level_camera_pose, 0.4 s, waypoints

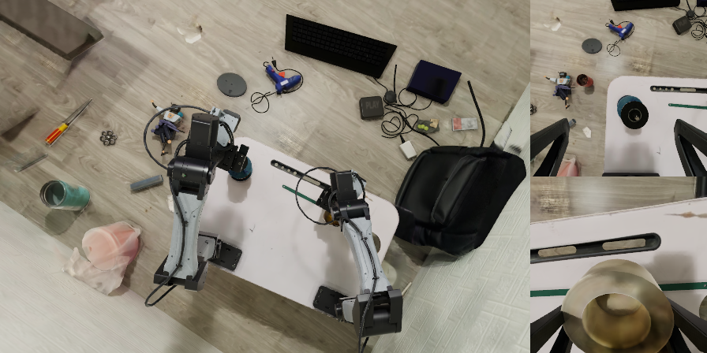R 215 1259 88, 3 99 16, 86 6 -51, 74. L -101 1029 224, 20 88 44, 92 -2 -39, 98. Camera 1595, 0 99 13, 100 0 0
R554815272503599516586506449074 L475757306520588544592498461098

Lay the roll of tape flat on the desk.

R544819256505598517583506445033
